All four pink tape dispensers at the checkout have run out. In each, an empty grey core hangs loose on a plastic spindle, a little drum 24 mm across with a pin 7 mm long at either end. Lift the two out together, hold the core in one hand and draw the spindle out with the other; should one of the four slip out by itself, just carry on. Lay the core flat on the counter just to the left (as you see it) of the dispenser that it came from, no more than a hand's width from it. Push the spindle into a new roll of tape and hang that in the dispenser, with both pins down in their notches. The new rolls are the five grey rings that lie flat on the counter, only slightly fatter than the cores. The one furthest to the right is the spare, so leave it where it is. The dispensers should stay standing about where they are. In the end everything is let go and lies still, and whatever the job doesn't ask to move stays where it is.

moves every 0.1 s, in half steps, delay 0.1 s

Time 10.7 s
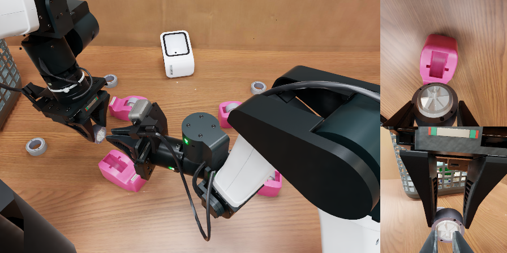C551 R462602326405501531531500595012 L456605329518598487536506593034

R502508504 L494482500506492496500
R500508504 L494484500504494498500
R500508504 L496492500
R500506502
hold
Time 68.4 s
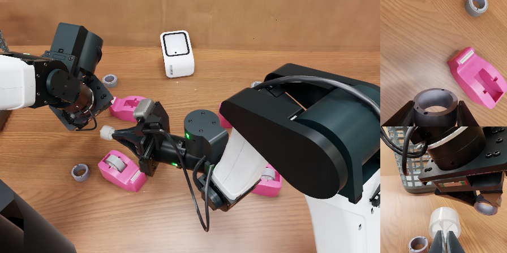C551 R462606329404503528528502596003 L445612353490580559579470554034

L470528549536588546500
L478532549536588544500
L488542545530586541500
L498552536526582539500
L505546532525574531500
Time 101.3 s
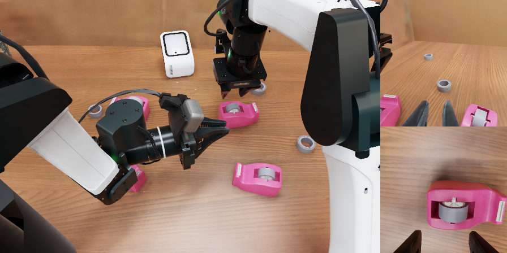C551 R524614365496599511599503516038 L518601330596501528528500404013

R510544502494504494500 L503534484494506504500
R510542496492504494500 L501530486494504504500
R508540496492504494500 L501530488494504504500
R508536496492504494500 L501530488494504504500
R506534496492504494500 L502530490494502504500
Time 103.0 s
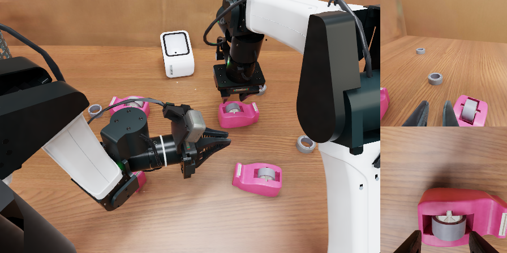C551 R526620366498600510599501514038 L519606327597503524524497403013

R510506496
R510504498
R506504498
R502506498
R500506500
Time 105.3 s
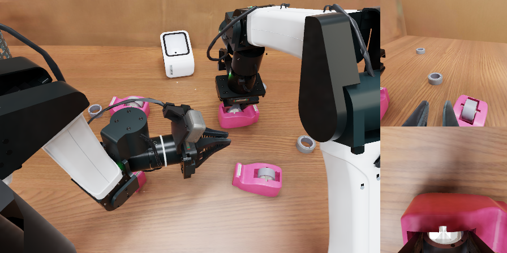C551 R527627365498600510599501513034 L519606327597503524524497403013

R496484510
R497478514
R495472518
R495468520
R495458520
R495448518
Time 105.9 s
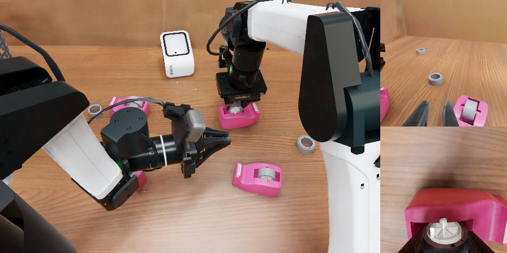C551 R527624364499600508599500514034 L519605327597503524524497403013

R497438512506510502500
R500430506508520502500
R506424490510544502500
R511412477514564501500
R518406459516588501500
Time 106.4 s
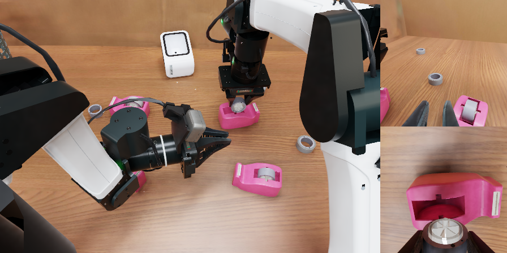C551 R529617361500600504600499504034 L519605327597503524524497403013

R523416439514604499500
R527444425510618500500 L510500502
R530466421508626500500 L520500505
R528478421508626500500 L532500509
R525480423508624498500 L538504510
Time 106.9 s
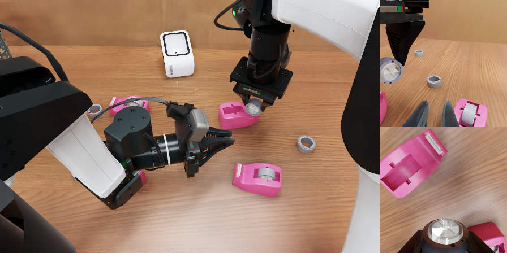C551 R535607347506600505583498444034 L521605327597502523523498403013

R521480433508614498500 L539504514
R517480441510604498500 L539504514
R512482457510580498500 L529504515
R509484470508562498500 L521504513
R503486484508538498500 L508504510
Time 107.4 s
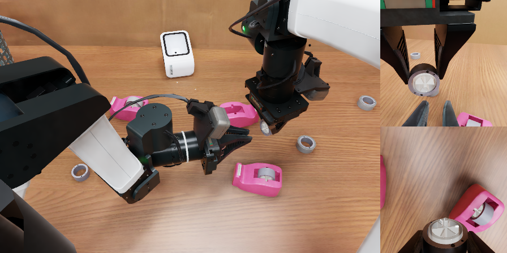C551 R539606334509600501535498406034 L529605329598502522522498402013

R502488492508524498500 L502504508
R500486496508514498500 L500504506
R500484500508508498500 L500504506
R500484500506506498500 L500504504
R498484500506504498500 L500504504
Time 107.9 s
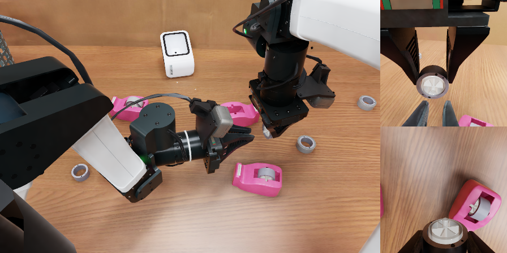C551 R540606333510600500524498403034 L530605329597502523523498403013

R498488500506502500500 L500504504
R498490500
R498496500
hold
hold
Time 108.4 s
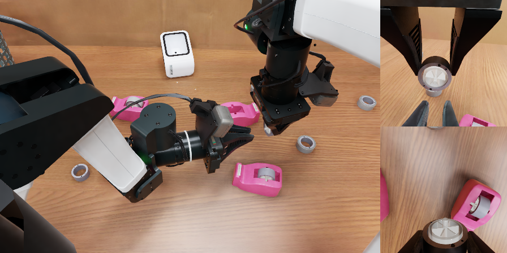C551 R539604333510599503522501402034 L530606330597503524524498403013

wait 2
L504498502
L510496504
L518492507
L524492509
L524492509
L520496509
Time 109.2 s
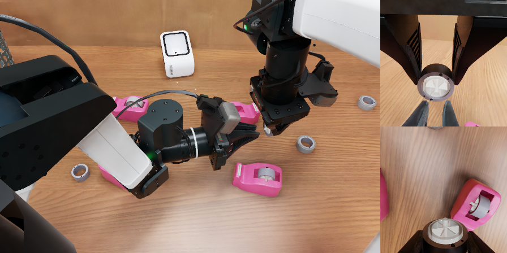C551 R539604333510599503522501402034 L533605331597503523524497403013

L516498507
L514500505
L510500504
L508498502
L504498502
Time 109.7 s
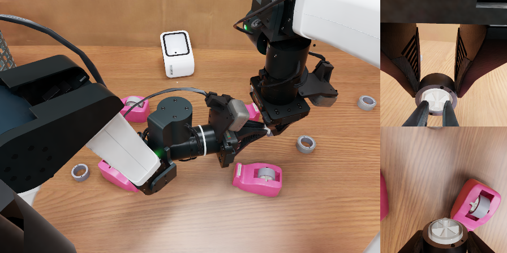C551 R539604333510599503522501402034 L537605332597503524524498403013

hold
hold
hold
hold
L502500500
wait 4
L502500500500500500495
L500500502500500500495
L500500500500500500495
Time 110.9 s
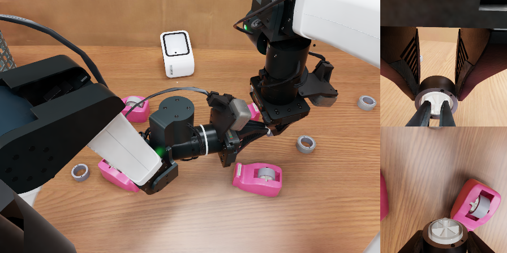C551 R539604333510599503522501402034 L537604332597503524524498403008

L500500500500500500495
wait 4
L500500500500500500505
hold
hold
hold
L494500498
L486500497
L472502493
L458502490
L441498481
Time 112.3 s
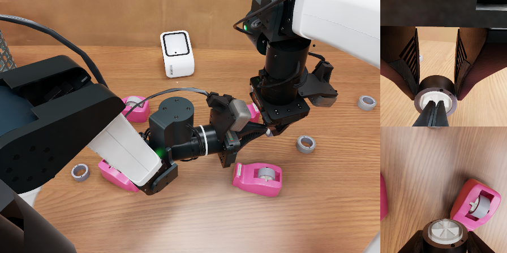C551 R539604333510599503522500402034 L537605332597503524524498403003

R500496502 L427492475
R498496508506496496500 L410482462
R495498514510490494500 L402470450
R483504525517478485500 L395448439506504496500
R476510535523468479500 L393438433508504494500
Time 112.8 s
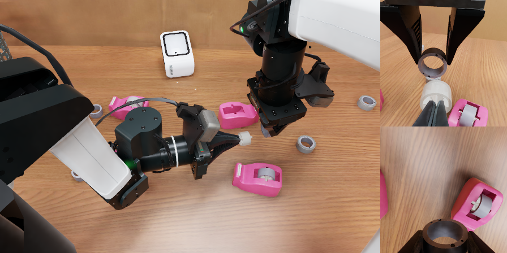C551 R538605334511599505525502403034 L522606326596506526526495404003

R468514543531456471500 L391442425508506494500
R468516551535450466500 L388446421506506496500
R465518558540442458500 L394452423506506496500
R465518562544436454500 L403456424506508498500
R463518564546432448500 L423472435504508498500
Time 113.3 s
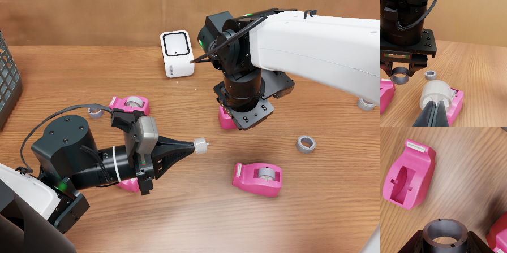C551 R526610345518592535555520419034 L500595314596503527527496404003

R465518564545430442500 L441476443506508498500
R465516562543432440500 L466492459504508500500
R467524558541432436500 L481498471502508500500
R472532549535438436500 L489506480502506500500
R472534543529440435500 L491508482
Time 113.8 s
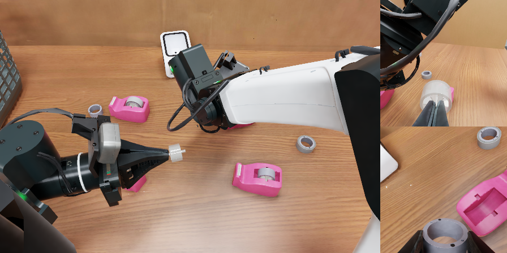C551 R513613361512564576588528462034 L492590308597502525525497403003

R476540535523448441500 L491508484
R475544529520454447500 L491506486
R483554517510466458500 L494500490
R488560509503474468500 L496498494
R494556502499482480500 L498498496
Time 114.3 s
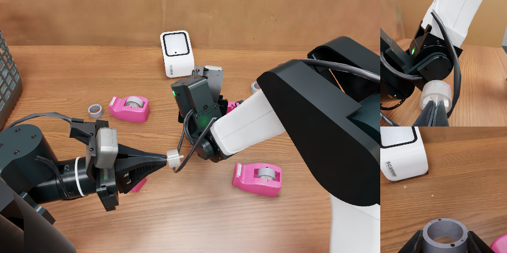C551 R507621369504544590599507492034 L491591306597502524524496403003

R498552500499490488500
R500544500498494494500
R504538500
R502522500
R502512502
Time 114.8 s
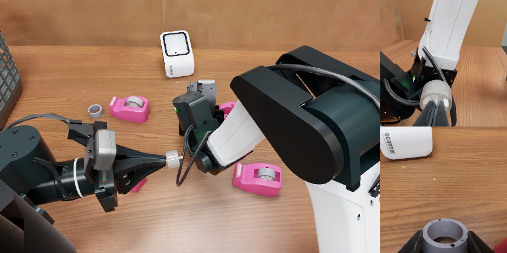C551 R507629369502544590600500498034 L491591306597502523524497403003

R502506502
R502506502
R502506502
R502506502
R502506502
hold
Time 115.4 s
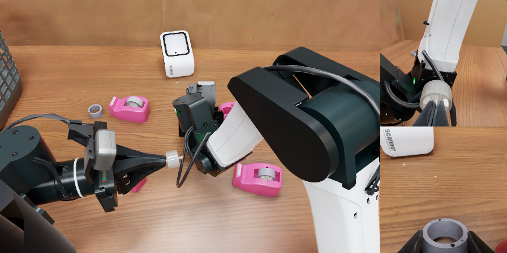C551 R506630369501545590600500499034 L491591306597502523524497403003

hold
hold
hold
R502500500500500500514
R502500500500500500512
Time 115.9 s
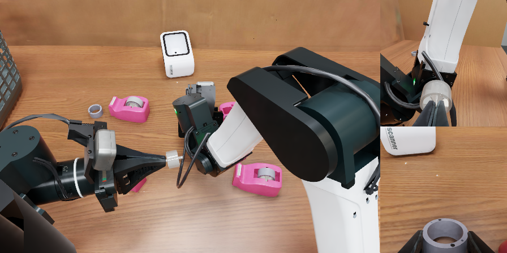C551 R506631369500545589600500500036 L491591306597502523524497403003

R502500500500500500507
hold
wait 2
R498486502
R496472506
R495444514
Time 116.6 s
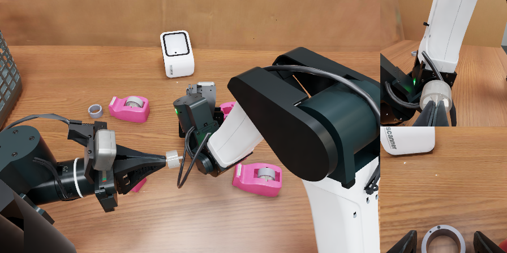C551 R506631369501546589600500499045 L491591306597502523524497403003

R491408524506498504500
R506376546510490508500
R523362561512482509500
R559392563508468508500
R579422559504456506500
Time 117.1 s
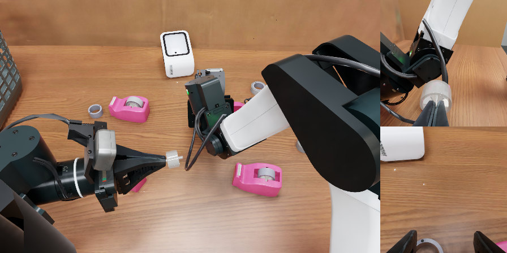C551 R513623372499550586600498502045 L491591306597502523524497403003

R594456552498444502500
R594476542496434500500
R584478540496430502500
R574472547502426504500
R552482546506432502500
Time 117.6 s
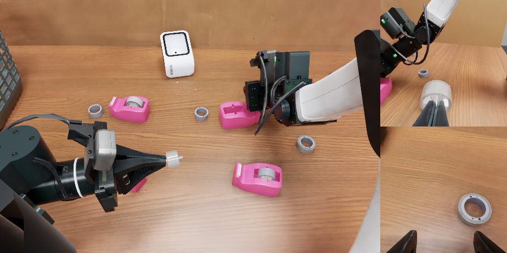C551 R543622381480558579597501525045 L491591306597502523524497403003

R536494538506438502500
R505496532510452502500
R483492533514464501500
R473494527512476501500
R477494527508486502500
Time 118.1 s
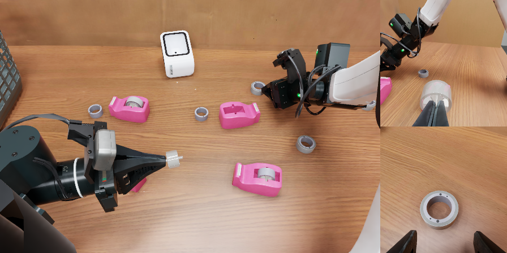C551 R553628386460560569587502549045 L491591306597502523524497403003

R481488525508490502500
R483480525510494502500
R483474523510494502500
R483476519508494502500
R483478517506494502500
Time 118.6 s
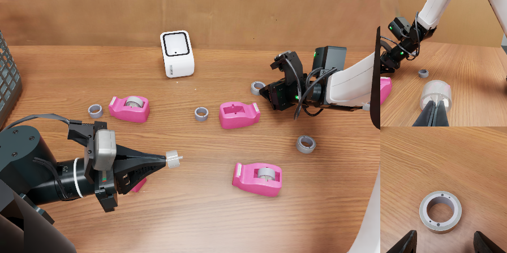C551 R553630388458559569586502551045 L491591306597502523524497403003

R483478517506494502500
R483478519506494502500
R485480515504494502500
R490488508
R496498500
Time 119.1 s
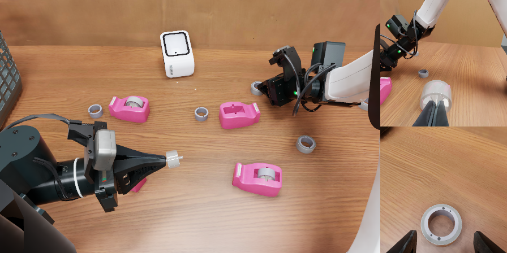C551 R551627390456557570585501553045 L491591306597502523524497403003

hold
hold
hold
hold
hold
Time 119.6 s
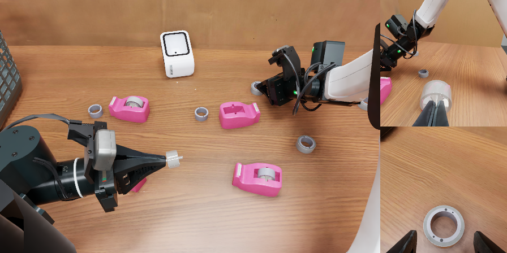C551 R551627390455557569585501553045 L491591306597502523524497403003

hold
R500502502500502500506
R498504504500502500506
R494512506
R494516510
R495520512
R497520514
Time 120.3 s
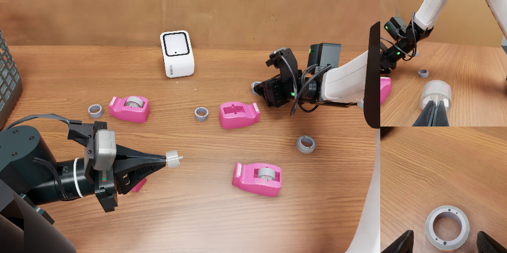C551 R549629390455557568584502554051 L491591306597502523524497403003

R497518514
R499518516
R501514514
R503510512
R504504508
